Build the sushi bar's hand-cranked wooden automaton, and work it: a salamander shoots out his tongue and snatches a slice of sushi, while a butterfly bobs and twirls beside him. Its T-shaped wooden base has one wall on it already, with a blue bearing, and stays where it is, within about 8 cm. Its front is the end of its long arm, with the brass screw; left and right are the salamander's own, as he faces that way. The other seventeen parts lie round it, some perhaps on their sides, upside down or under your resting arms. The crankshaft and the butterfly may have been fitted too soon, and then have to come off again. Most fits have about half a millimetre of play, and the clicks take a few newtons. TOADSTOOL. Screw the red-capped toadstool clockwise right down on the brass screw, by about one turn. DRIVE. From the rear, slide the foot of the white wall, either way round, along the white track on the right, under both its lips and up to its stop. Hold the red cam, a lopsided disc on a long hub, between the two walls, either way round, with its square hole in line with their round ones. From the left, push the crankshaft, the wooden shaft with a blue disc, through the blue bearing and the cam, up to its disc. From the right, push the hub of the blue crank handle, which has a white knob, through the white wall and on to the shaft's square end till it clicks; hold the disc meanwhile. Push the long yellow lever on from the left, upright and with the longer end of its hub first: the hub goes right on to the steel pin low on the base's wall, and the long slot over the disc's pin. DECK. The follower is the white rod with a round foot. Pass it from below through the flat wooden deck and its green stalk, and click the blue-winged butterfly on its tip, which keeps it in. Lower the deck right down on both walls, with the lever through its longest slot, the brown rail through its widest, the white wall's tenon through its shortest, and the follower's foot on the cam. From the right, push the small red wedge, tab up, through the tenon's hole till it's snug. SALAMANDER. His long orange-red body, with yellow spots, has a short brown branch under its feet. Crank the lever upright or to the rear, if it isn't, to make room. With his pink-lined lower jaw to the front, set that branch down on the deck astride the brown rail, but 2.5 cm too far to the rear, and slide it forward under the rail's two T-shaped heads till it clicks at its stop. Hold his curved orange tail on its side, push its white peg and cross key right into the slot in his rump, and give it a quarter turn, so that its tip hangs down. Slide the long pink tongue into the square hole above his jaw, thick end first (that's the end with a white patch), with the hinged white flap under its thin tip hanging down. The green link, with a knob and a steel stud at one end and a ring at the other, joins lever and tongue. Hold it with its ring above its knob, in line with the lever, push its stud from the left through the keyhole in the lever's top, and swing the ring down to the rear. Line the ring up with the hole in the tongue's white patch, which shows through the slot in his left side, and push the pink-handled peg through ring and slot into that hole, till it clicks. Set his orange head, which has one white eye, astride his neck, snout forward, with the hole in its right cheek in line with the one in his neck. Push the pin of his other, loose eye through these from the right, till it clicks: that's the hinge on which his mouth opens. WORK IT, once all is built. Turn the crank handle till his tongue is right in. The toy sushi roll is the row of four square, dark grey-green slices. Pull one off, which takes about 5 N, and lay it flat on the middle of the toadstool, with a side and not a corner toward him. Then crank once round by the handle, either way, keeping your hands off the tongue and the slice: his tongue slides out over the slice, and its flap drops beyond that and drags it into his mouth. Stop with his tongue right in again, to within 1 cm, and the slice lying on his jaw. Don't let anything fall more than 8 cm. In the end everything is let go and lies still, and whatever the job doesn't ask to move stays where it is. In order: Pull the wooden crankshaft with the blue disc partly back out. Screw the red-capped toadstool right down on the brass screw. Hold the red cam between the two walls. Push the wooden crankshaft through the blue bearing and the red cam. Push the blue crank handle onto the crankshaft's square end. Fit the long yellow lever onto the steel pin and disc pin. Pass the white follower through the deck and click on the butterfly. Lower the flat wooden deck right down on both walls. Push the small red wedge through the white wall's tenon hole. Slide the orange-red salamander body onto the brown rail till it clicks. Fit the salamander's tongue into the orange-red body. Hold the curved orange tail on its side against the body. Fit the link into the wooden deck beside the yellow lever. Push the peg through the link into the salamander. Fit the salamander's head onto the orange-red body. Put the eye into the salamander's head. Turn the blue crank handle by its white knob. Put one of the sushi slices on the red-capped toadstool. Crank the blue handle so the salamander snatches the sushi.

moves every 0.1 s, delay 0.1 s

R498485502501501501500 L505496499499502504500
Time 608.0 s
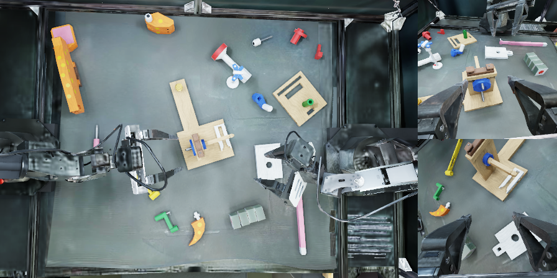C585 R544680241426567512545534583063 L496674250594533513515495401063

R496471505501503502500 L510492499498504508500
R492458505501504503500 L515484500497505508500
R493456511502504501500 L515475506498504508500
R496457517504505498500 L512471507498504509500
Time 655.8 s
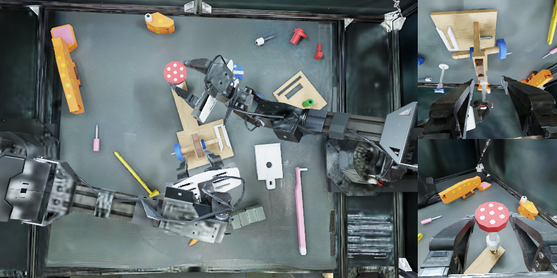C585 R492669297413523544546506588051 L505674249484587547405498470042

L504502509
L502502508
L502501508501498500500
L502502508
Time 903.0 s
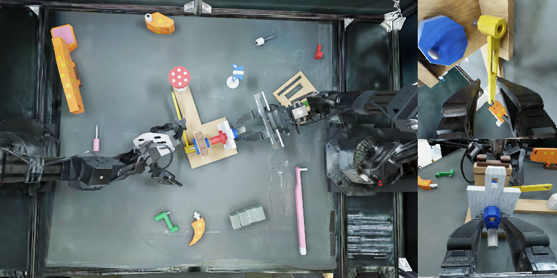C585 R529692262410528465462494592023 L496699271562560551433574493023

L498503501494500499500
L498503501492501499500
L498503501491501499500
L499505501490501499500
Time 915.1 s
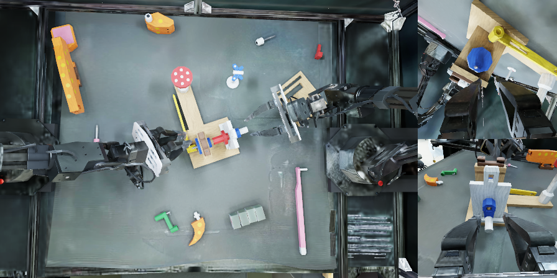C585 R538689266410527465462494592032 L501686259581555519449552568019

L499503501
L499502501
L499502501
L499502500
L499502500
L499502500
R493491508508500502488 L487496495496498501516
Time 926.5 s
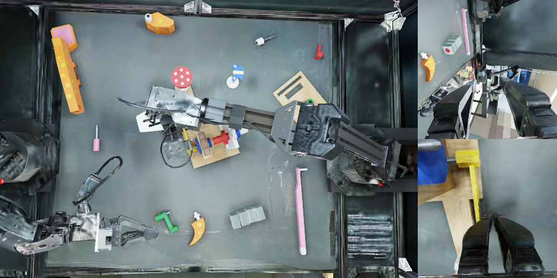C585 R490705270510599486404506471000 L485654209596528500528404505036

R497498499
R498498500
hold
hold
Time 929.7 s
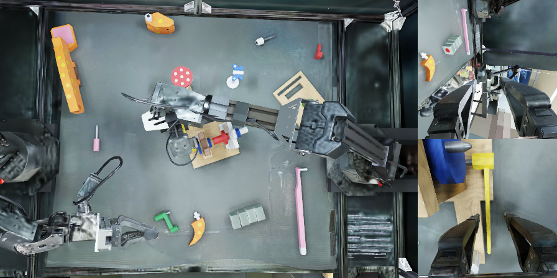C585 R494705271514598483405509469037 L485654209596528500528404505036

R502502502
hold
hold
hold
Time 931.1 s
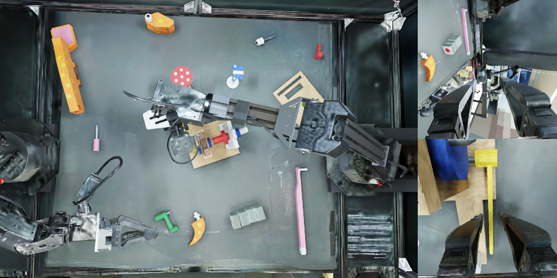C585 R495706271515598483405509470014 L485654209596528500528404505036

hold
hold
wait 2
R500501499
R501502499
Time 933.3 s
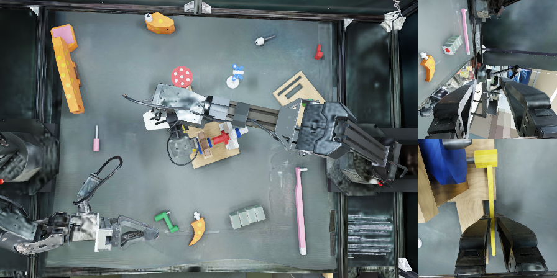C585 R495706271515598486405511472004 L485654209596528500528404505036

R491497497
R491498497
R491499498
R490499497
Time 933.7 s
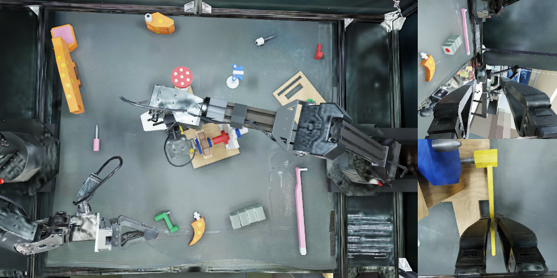C585 R493706270515598486405511472004 L485654209596528500528404505036

R491499497
R492500497
R493500497
R492501496
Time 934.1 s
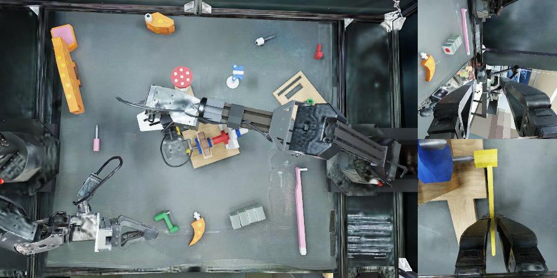C585 R491705270514598487405510472004 L485654209596528500528404505036

R494500496
R496501496
R497501496
R497501497
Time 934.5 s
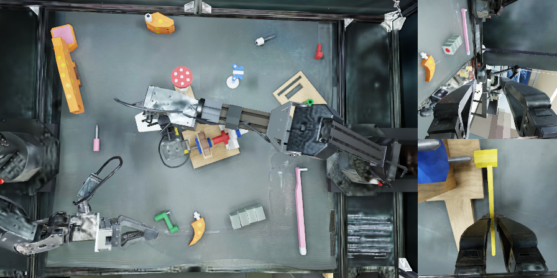C585 R490705270514598487405510472004 L485654209596528500528404505036

R497502497
R497502497
R497500497
R499500498
hold
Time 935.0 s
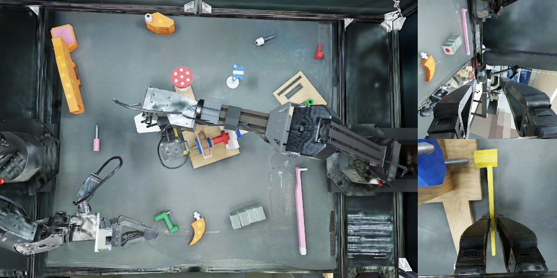C585 R489706269514598486404510472004 L485654209596528500528404505036

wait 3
R498486496501501500497
R496473490503500500497
R492461486504498501497
R494469488503498501497
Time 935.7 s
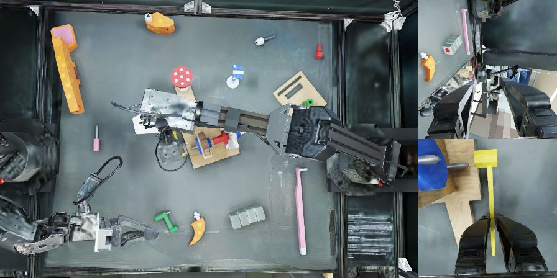C585 R488700267515598488404511473004 L485654209596528500528404505036

R496470483505497502497
R499469479507497503497
R499461473508497505497
R499467477506497505497
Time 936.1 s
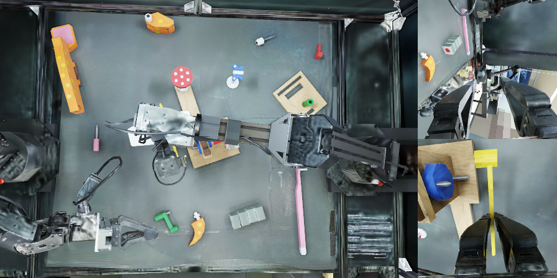C585 R488692260514599495405512471004 L485654209596528500528404505036

R502469476507497505497 L504502499505498499500
R505469477508498505497 L508503498510497499500
R505463474509497506497 L511505497513496499500
R504470477507497505497 L510503497509497499500
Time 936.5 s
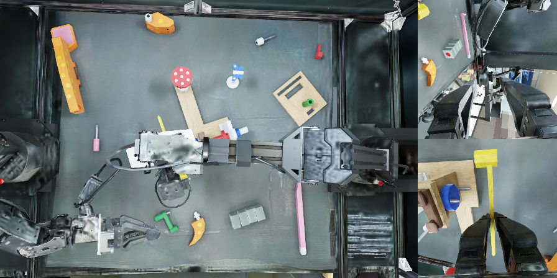C585 R489684251509600504405510470004 L487655209596527505527404497036

R506472477507497505497 L509504497510496499500
R509470478507497506497 L510504497511496499500
R511466475508497507497 L511505496513496499500
R508471479506497506497 L508504497510497500500
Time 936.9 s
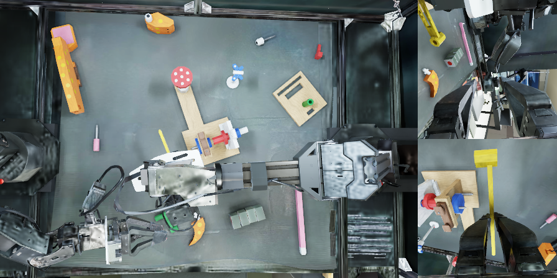C585 R492676242504599512406508467004 L490657208596525513527405486036

R510473478506496506497 L508504497510497500500
R512472478507496507497 L509506497511496500500
R513469478507497508497 L510506497511496499500
R511473480506496507497 L508504497509497499500
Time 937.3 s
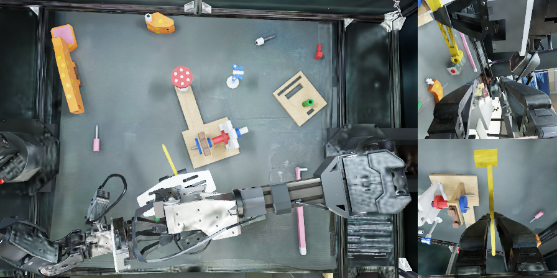C585 R495668234496598519407504464004 L493659208595523520528407475036

R511478484505497506497 L509504499507498500500
R510481490504498506497 L510503500506499500500
R508484492503498505497 L511503501504499500500
R507486493503498505497 L510501503503498499500
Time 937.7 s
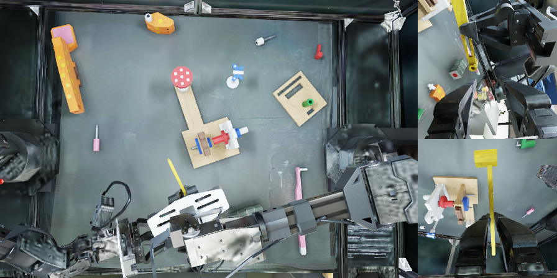C585 R499662228490597523408500461004 L495660207595522522528409469036

R506488494503498504497 L509501505503498499500
R505489496502498503497 L509501505503498500500
R504489497502499503497 L508501505503498500500
R504489497502499503497 L508500504
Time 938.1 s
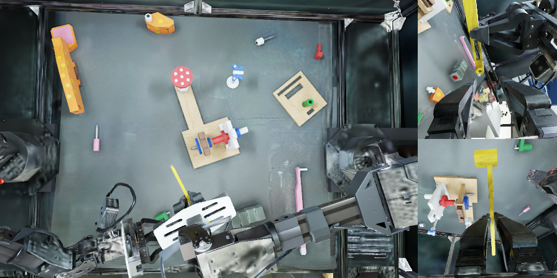C585 R500660226487596525409498459004 L498661207595521523528410467036

R505490496502499503497 L508500504
R504492497501499503497 L506500504
R502494500 L505499504
R501495501 L503499504
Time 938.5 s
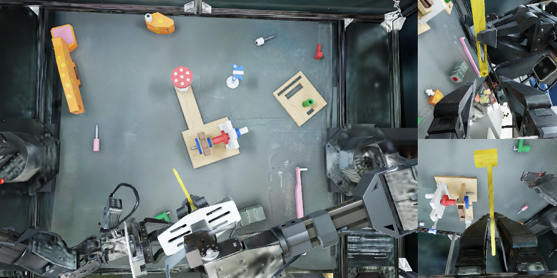C585 R502659224485595526409497458004 L499662207595521524528410467036

R500496501 L503499503
R501496501 L503499503
R500496502 L503499503
R500496502 L502499503
R500498501
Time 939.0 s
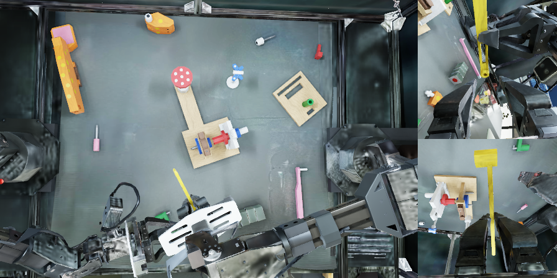C585 R502658225484595526409496458004 L499661208595521525528410467036

hold
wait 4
L508502502501501498500
L515504505501501496500
L513504505500501497500
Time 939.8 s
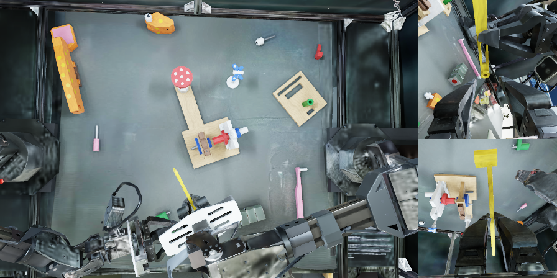C585 R502658225484595526409496458004 L502662209595518524526410465036

L511503504
L511502501500501498500
L511502503
L509501503
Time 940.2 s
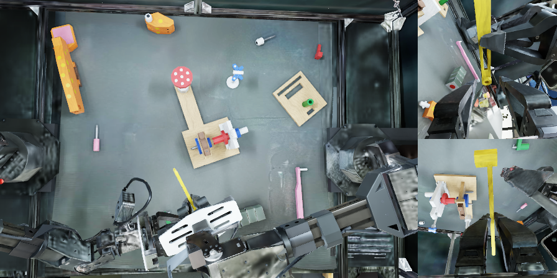C585 R502658225484595526409496458004 L506663210596516524524410464036

L506500501
L506501500
L507501501
L507501501
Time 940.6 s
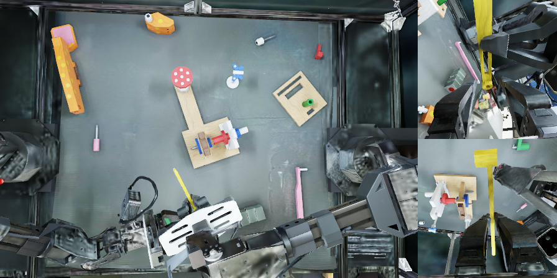C585 R502658225484595526409496458004 L508664211596516524524410464036

L505500501
L503500501
L501499499
hold
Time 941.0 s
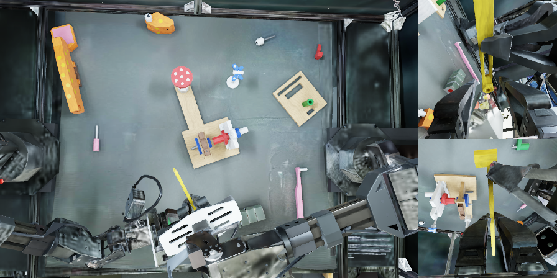C585 R502658225484595526409496458004 L510664211596516524524410464036

hold
hold
hold
hold
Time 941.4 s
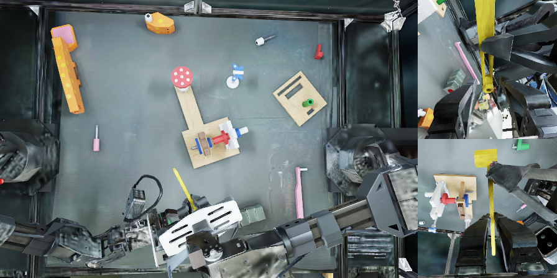C585 R502658225484595526409496458004 L510664211596516524524410465036

L500499500500500499464
L500499500500500499464
L500499500500500500478
L500499500500500500485
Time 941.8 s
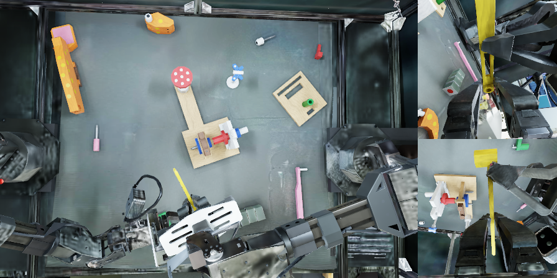C585 R502657225484595526409496458004 L510664211596516524524409465015

L500499500500500500485
L500499500500500500485
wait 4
R500500500500500500516
R500501500500500499516
R500501500500500499512
hold
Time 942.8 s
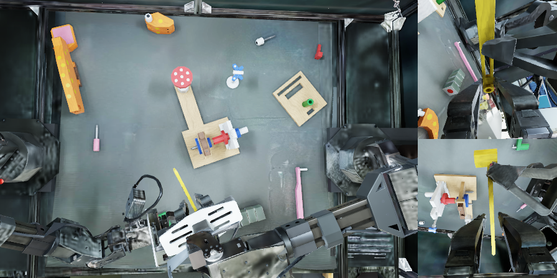C585 R502657225484595526409496458019 L510664211596516524524409465015

hold
hold
hold
R500493498
R503486495
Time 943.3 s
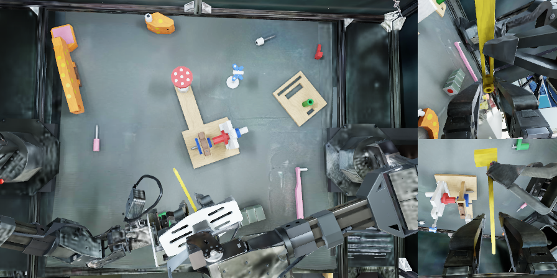C585 R502656225484595526409496458020 L510664211596516524524409465015

R504480494
R504478492
R504479492
R504479493
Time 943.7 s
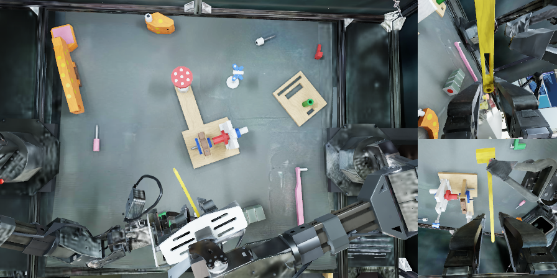C585 R503649223484595526409496459020 L510664211596516524524409465015

R503487495
R501495498
hold
hold
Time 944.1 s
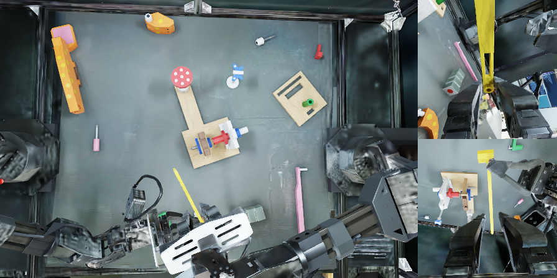C585 R504645222484595526409496458020 L510664211596516524524409465015

hold
R499501500500500501520 L498510510508500502490
R500502499500500500520 L496518520516500504490
R503508513499500498511 L494526526519499506490
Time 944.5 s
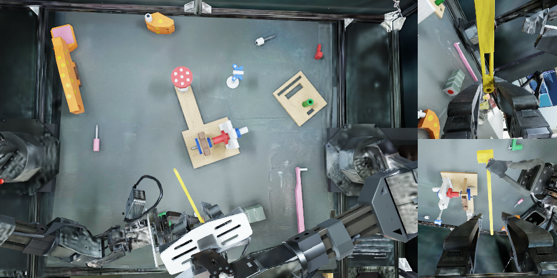C585 R503645222484595526409496458038 L509664213596515524524412458015

R506515526498500496500 L493529526518499507490
R508515535496501496500 L493528522516499506490
R511512541495503497500 L492528521516500507490
R514514540494503497500 L491529522517500507490
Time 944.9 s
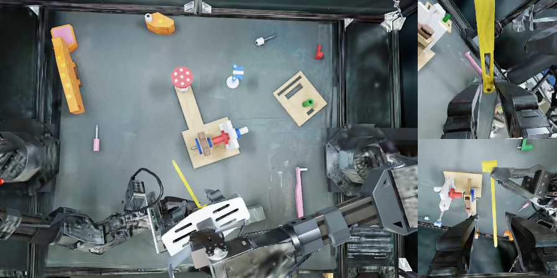C585 R505652230489597523409500457040 L508670220595515527528423443015

R514514535495503497500 L491527521516500507490
R517515534494503497500 L490528521516500508490
R520516534494503497500 L489527522517500508490
R520515533494504498500 L489527522516500508490
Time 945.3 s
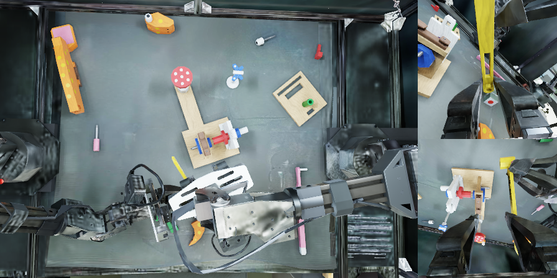C585 R510659242495598517409502459040 L506676227594516529532437429015

R521516531493504498500 L488527522516500508490
R524518530493504498500 L487528522516501508490
R524517528493505499500 L487526521515501508490
R526518526493505499500 L486526521515501509490
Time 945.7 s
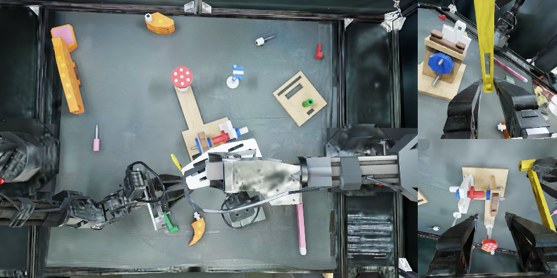C585 R517665252498599510407502462040 L503682233594517530535453419015

R528520525493506499500 L485527521516501509490
R527520524494505499500 L485526521515501509490
R523522519495505500500 L483527522517502510490
R519524514496504500500 L480530525518502511490
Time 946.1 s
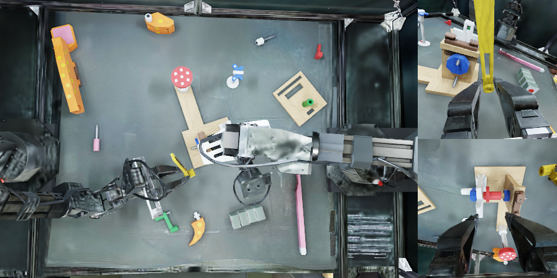C585 R525673259500600503406501467040 L499687239593519531536471411015

R512517508497503500500 L483524520513501509490
R507508504498502500500 L484523518511501509490
R505502502 L485523516511501509490
R504500502 L485522517511501508490
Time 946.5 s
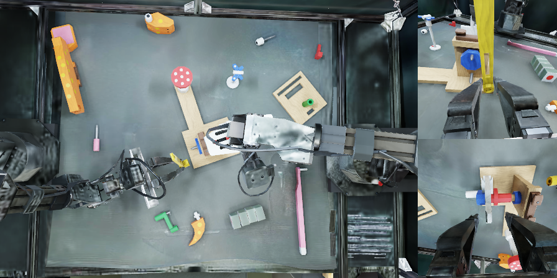C585 R527677261500600501405501468040 L496692244592522532535488407015

R504500502 L485520515509501507490
R503500502 L491518513507500506490
L495517511505500505490
L496515510503500504490
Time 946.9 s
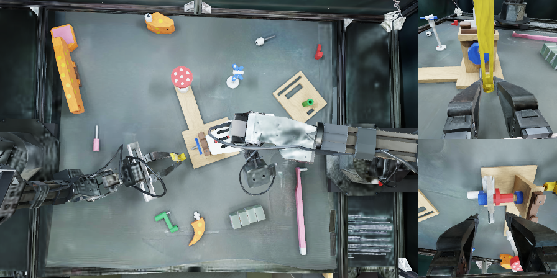C585 R528677261500600501405500469040 L495696247592523532533498406015

L498514510502499504490
L499514509503499504490
L500513508502499503490
L499510506501499503490
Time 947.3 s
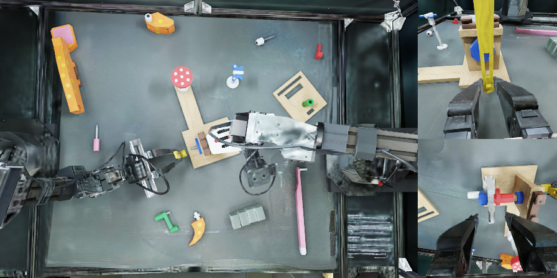C585 R528677261500600501405500469040 L495698249592525532533501405015

L498508505
L497507504
L496507503
L496506504
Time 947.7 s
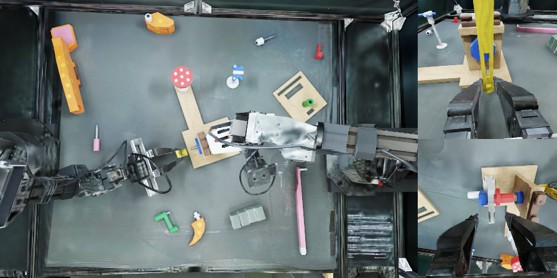C585 R528677261500600501405500469040 L496699249591525532533501405015

L496507503
L496506504
L497505503
L497503502
L498502501
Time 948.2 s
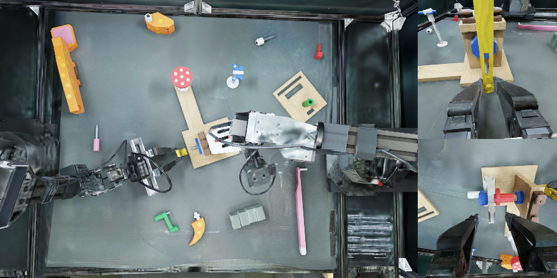C585 R528677261500600501405500469040 L495700250591526533533502406015

L498501500
L498501500
hold
R499506501 L501500501
R500512500 L503500501
R500512500 L503499501
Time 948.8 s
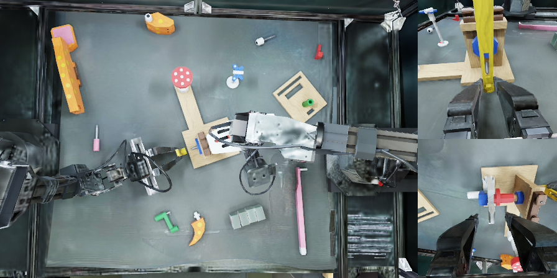C585 R528678261499600501405500469040 L495700251591526533534502406015

R500513501 L503501502
R500513501 L504501501
R500515500 L505500501
R501513500 L505499500
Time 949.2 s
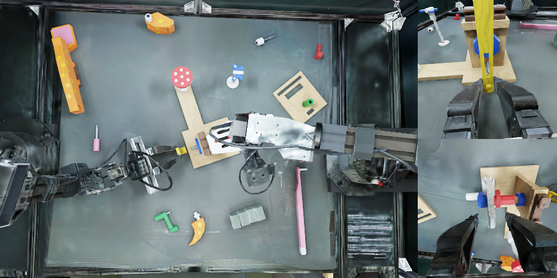C585 R528681261499600501405499469040 L495701251590527533534502406015

R501512500 L506499499
R500513500 L507499500
R500514500 L508499500
R501512500 L507499500
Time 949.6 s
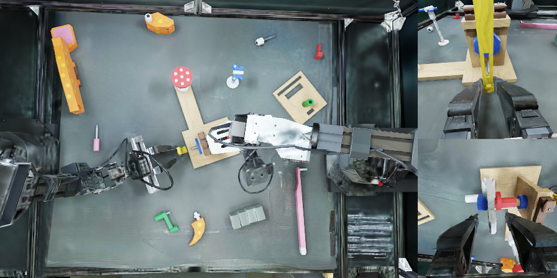C585 R528683261499600501405499469040 L496701252590527533534502406015

R501508500 L506498500
R501506500 L505498499
R500505500 L505498499
R500505501 L504498499
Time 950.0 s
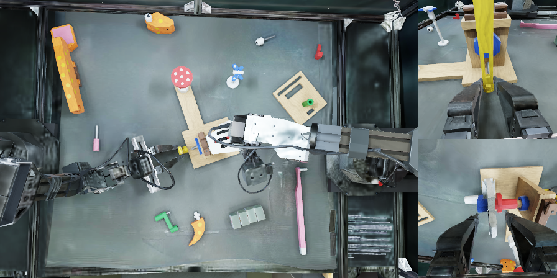C585 R528684261499600501405499469040 L497701252591527533534502406015

R501504500 L502499500
hold
hold
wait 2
R500500500500501500460 L501499499
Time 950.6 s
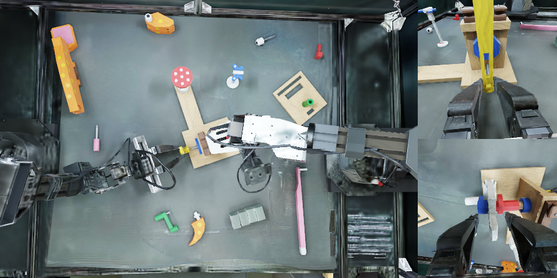C585 R528685261500600501405500469040 L497701252591527533534502406015

R500501500500501500460 L503498499
R499500501500501501475 L504498500
R500500500500501500491 L505498501500500499490
R500500500500501500491 L505498502
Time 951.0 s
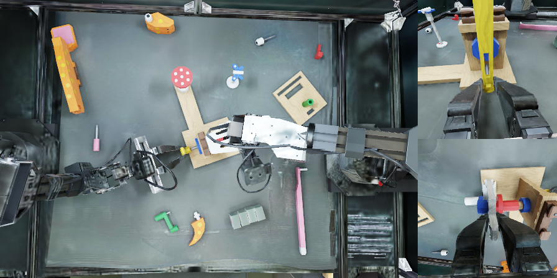C585 R528685261500600501405500469009 L498700251591526533533502406015

R501500500500500500491 L504499502
L504500503
L505500503
L505499503
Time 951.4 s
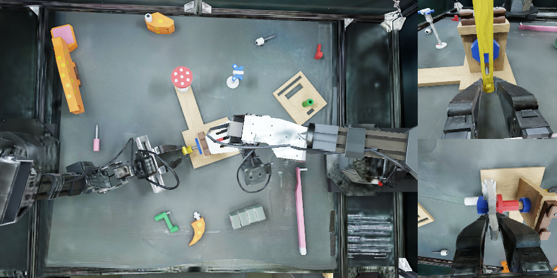C585 R528685261500600501405500469009 L499701252591527532533502406015

L505499503
L504499503
L503498503
L502498502
